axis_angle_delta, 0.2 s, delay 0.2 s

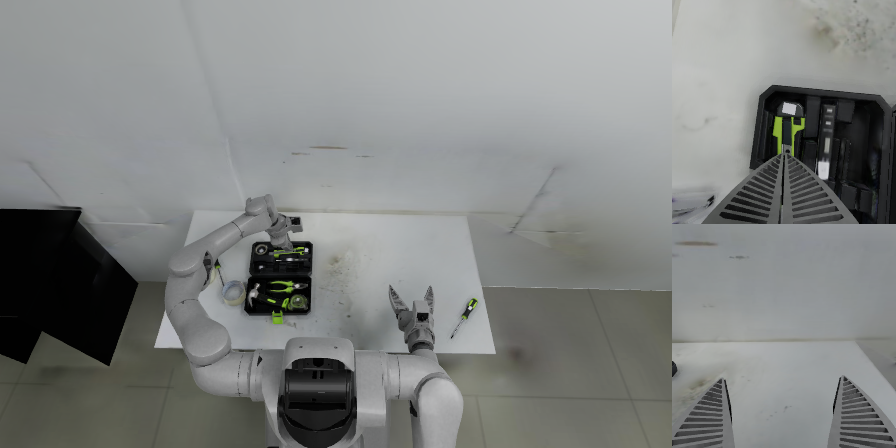R 348 -271 225, 92 -3 -39, -2 -100 2, 119. L 600 158 51, 11 -17 -98, -99 -14 -9, 0. Camera -181 -31 1353, 57 0 -82, 1 -100 1

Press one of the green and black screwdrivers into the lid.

right gripper: 11.9
left position: 0.1 0.1 0.5; rotation: 0.40 -0.91 0.12 0.3
